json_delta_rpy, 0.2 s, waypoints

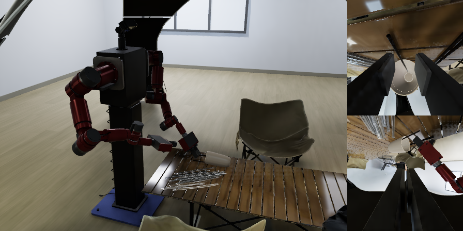R 389 -135 198, 59 75 -31, -79 62 0, 2. L 473 78 40, 61 -12 -78, 13 99 -5, 29. Camera 952 -1674 976, -32 88 -34, 94 34 0

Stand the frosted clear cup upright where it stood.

{"right": {"position": {"x": 0.1, "y": 0.1, "z": -0.1}}, "left": {"position": {"x": 22.8, "y": 18.7, "z": 5.6}, "rotation": {"roll": -2.5, "pitch": 1.1, "yaw": 1.4}, "grip": 0.36}}
